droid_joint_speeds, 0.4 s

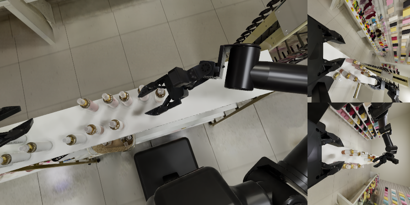R joints 65 -122 -70 -123 -81 16 35, 354 33 176, -9 86 -50, 99 10 0, 60. L joints 68 82 89 -98 53 31 -73, 431 435 203, 43 -66 -61, -84 -55 0, 60. Camera 242 31 794, 17 -5 -98, -29 -96 0

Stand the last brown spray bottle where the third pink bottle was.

[0.06, 0.13, 0.07, 0.68, 0.38, -0.41, 1.10, 0.41, 0.00, 0.00, 0.00, 0.00, 0.00, 0.00, 0.00, 0.40]
